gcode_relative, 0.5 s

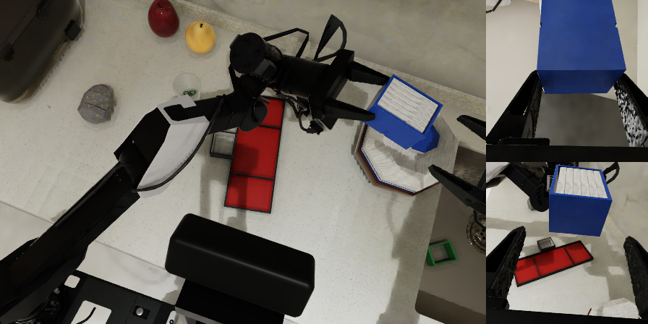R 387 -221 342, 29 96 -3, 96 -29 -5, 83. L 423 -110 346, -20 -90 39, 97 -25 -7, 58. Camera 156 0 781, 27 8 -96, 32 -95 1

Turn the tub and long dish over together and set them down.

T1 G91 G1 X6.8 Y22.6 Z-3.0 A0.1 B0.2 C0.2 S82.1
T2 G91 G1 X0.0 Y0.0 Z0.0 A0.0 B0.0 C0.0 S44.1
